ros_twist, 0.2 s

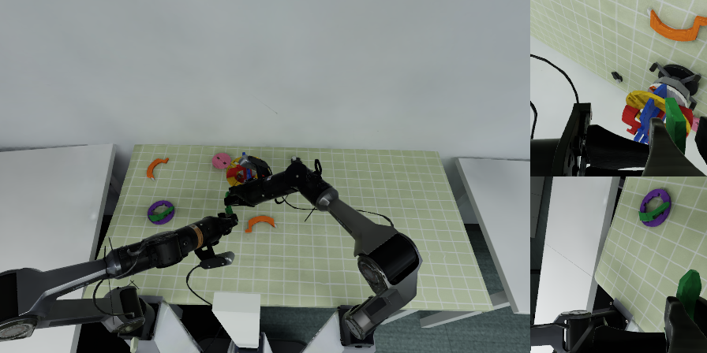R 263 58 231, 3 79 -62, 31 -59 -74, 11. L 213 59 215, 61 -48 -62, 2 80 -60, 26. Camera -128 -32 944, 55 0 -83, 3 -100 2

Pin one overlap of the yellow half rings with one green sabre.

right_twist: {linear: {x: 0.000, y: 0.000, z: 0.000}, angular: {x: 0.00, y: 0.00, z: 0.00}}
right_gripper: {position: 0.000}
left_twist: {linear: {x: 0.020, y: -0.017, z: -0.025}, angular: {x: 0.03, y: 0.02, z: 0.03}}
left_gripper: {position: 0.025}
